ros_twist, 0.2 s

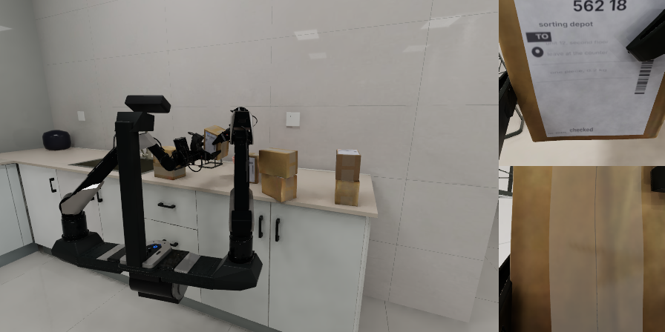R 466 -113 215, 47 76 -46, -88 42 -20, 79. L 452 -71 181, 87 -44 21, -37 -88 -30, 106. Camera -737 -523 371, 95 20 -22, 21 -98 0

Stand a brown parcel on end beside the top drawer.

right_twist: {linear: {x: 0.000, y: 0.000, z: 0.000}, angular: {x: 0.00, y: 0.00, z: 0.00}}
right_gripper: {position: 0.062}
left_twist: {linear: {x: 0.029, y: -0.009, z: 0.004}, angular: {x: -0.03, y: -0.05, z: 0.09}}
left_gripper: {position: 0.106}
